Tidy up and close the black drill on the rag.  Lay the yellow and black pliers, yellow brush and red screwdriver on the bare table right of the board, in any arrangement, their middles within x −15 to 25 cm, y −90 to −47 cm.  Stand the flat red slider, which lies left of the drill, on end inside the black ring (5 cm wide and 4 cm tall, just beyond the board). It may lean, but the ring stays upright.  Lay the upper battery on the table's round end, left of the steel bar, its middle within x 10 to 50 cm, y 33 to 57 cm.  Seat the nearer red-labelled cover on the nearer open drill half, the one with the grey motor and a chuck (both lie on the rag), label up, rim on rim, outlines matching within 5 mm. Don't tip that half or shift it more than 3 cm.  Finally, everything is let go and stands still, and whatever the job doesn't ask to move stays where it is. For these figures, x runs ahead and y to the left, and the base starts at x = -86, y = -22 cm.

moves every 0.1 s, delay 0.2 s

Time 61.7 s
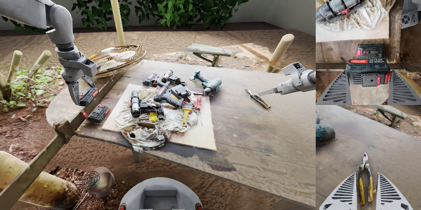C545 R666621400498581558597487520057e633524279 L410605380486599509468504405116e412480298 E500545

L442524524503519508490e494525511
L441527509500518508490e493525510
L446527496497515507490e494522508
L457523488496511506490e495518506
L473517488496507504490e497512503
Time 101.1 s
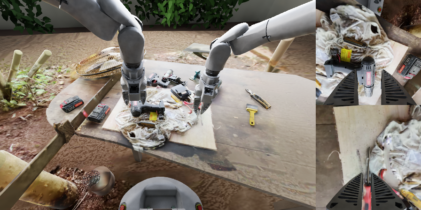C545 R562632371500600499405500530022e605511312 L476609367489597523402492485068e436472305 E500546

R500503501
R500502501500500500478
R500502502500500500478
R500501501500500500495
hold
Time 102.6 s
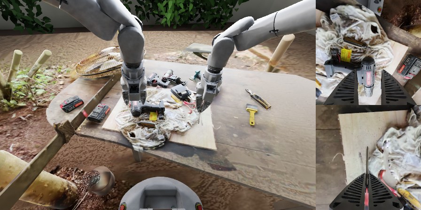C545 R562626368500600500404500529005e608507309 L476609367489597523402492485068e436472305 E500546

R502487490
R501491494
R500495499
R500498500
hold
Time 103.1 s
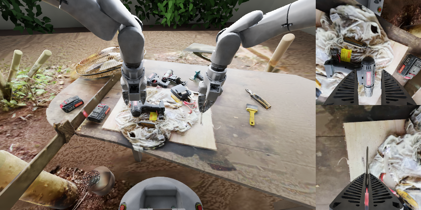C545 R562622365500600500404500529005e610504306 L476609367489597523402492485068e436472305 E500546

hold
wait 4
R516501500501499500496e508500494
R551505495501496500496e524502479
R575510484501493500496e536506466
R563509479499494501496e531507469
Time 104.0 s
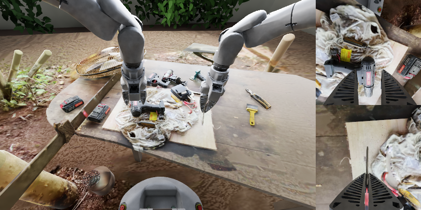C545 R571623364501600500404500527005e613504303 L476609367488597523402492485068e436472305 E500546

R526503487499498502496e515504484
R505499498
R500499502
hold
hold
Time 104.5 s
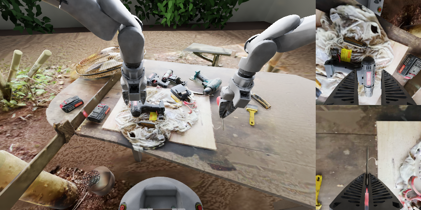C545 R587625358500600500403500523005e622506294 L476609367489597523402492485068e436472305 E500546

R507500501501499500496e503501497
R525502501502497500496e508504490
R545505496501496500496e514507483
R555507488500497501496e516510479
R552507482499498501496e515510478
R535505484e510508485
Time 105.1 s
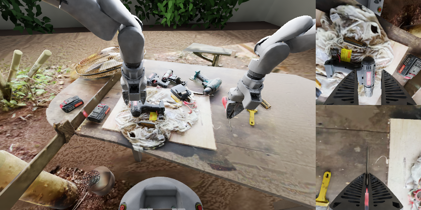C545 R602627357500600501402500518005e625507290 L476609367489597523402492485068e436472305 E500546

R515502493e504504494
R503500499
hold
hold
hold
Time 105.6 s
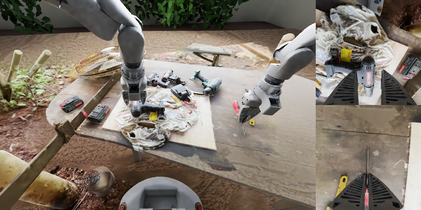C545 R611628353499600501402499518005e629510285 L476609367489597523402492485068e436472305 E500546

R501506500499500499496
R500512501
R499516500
R499512501
R500509501
R500507501
R500505501500499500531
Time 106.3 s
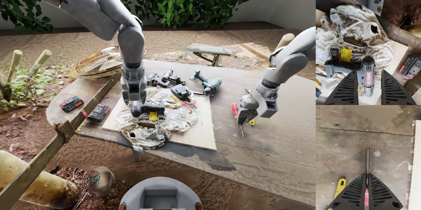C545 R611633352500600499402500518005e628511286 L476609367489597523402492485068e436472305 E500546

R499503501500499500531
R499501501500500500523
R499501500499500500505
hold
R499501499e501505499
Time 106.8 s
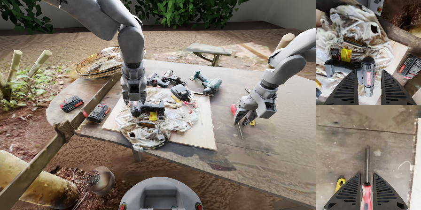C545 R612634353500600500401500517034e628512287 L476609367489597523402492485068e436472305 E500546

R498501499e502505498
R501496497500501500505
R501489499500500499505
R499484502
R500483502
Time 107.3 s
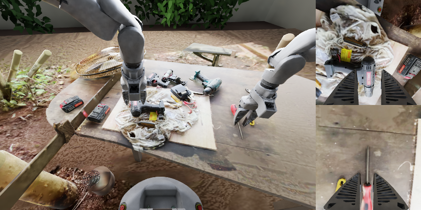C545 R611633353500600499402500517038e628512287 L476609367489597523402492485068e436472305 E500546

R500483501
R500483502
R500485502
R500485501500500500530
R501484502500500500530
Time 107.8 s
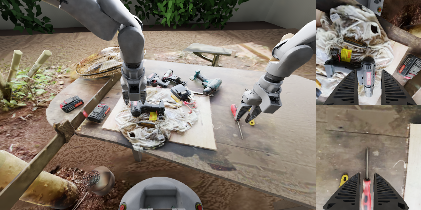C545 R611626353500600499401500517038e628509285 L476609367489597523402492485068e436472305 E500546

R501482503501500500518
R501482502
R500482502
R500483501
R501485501
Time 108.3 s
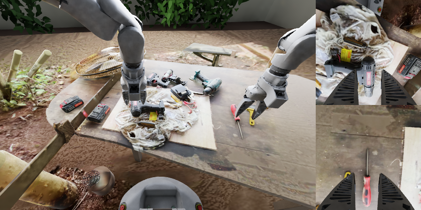C545 R611618353500600500402500517068e629506284 L476609367489597523402492485068e436472305 E500546

R501491502
R501496502
R500498501
R500498501
R501498501
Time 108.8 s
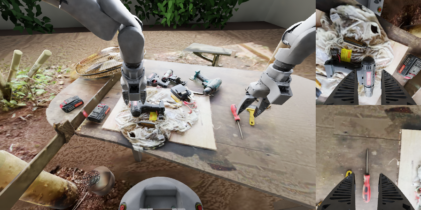C545 R611615353500600500401500517068e629504283 L476609367489597523402492485068e436472305 E500546

R500499501
hold
hold
hold
hold
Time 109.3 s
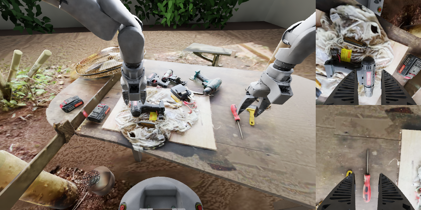C545 R611615353500600500401500517068e629504283 L476609367489597523402492485068e436472305 E500546

hold
hold
hold
hold
hold
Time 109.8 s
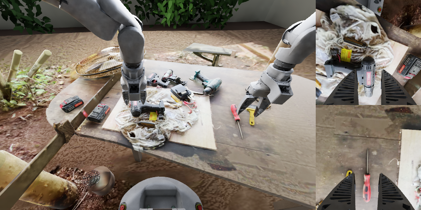C545 R611615353500600500401500517068e629504283 L476609367489597523402492485068e436472305 E500546

hold
hold
hold
hold
hold
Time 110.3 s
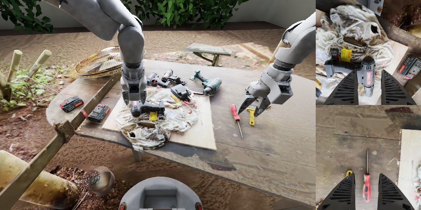C545 R611615353500600500401500517068e629504283 L476609367489597523402492485068e436472305 E500546

done
